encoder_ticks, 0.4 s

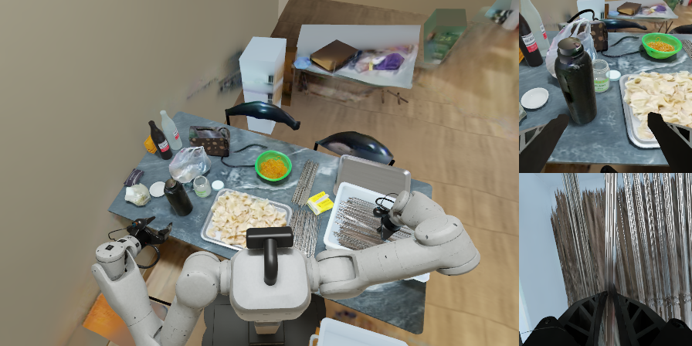R joints -91 46 44 -111 58 5 42, 232 -476 167, 4 8 -100, 83 -55 -1, 11. L joints 132 -65 -165 -129 -17 50 -79, 256 404 275, 75 -31 -58, -36 -93 3, 82. Camera -190 25 1287, 55 -1 -84, -3 -100 -1
1016,2568,2554,787,2708,2106,2523,11,3551,1309,165,583,1849,2613,1147,82

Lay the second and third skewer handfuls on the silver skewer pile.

1016,2570,2561,787,2714,2113,2525,0,3551,1309,165,583,1849,2613,1147,82
